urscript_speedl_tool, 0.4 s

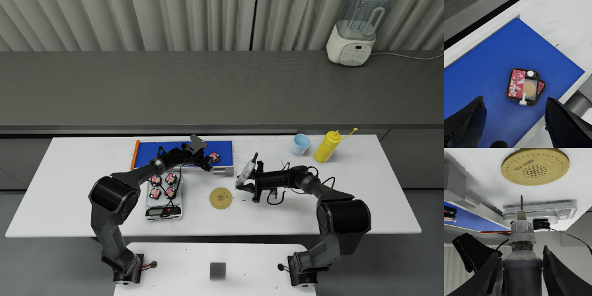R 67 803 400, -84 51 16, -19 0 -98, 33. L -71 831 537, 45 72 52, 72 5 -69, 50. Camera 933, 0 82 57, 100 0 0

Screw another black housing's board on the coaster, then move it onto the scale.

speedl(in_tool([0.000, 0.000, 0.000, 0.00, 0.00, 0.00]), a=5) # right
rq_move(234) # right
speedl(in_tool([0.024, 0.017, 0.028, -0.13, 0.07, 0.12]), a=5) # left
rq_move(122) # left
